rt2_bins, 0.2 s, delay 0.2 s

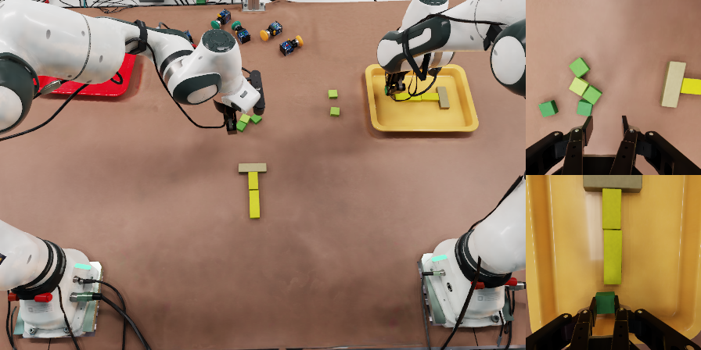R 555 -430 40, -1 -2 -100, -100 1 1, 27. L 410 76 78, 2 0 -100, -99 -11 -2, 44. Camera -179 -14 1016, 41 0 -91, -2 -100 -1

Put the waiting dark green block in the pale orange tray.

0 128 128 128 128 128 128 254 136 130 128 127 127 119 127
